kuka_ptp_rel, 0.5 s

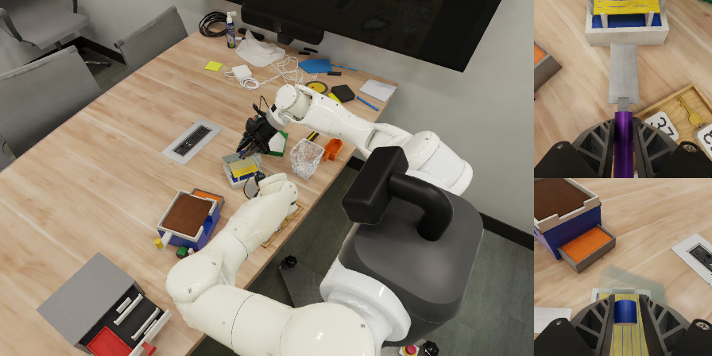R joints -63 -43 73 -77 6 22 63, 526 -279 129, 45 55 -71, 83 -55 11, 20. L joints 25 -85 9 -89 -114 24 61, 380 -171 61, 41 -29 -86, -58 -82 0, 16. Camera 31 322 956, 34 -52 -78, -83 -56 1

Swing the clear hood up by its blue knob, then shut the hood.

R: PTP_REL {A1 8.96, A2 -1.98, A3 -3.31, A4 10.71, A5 -1.58, A6 -2.95, A7 4.62}
R: GRIP(15.1)
L: GRIP(0.0)
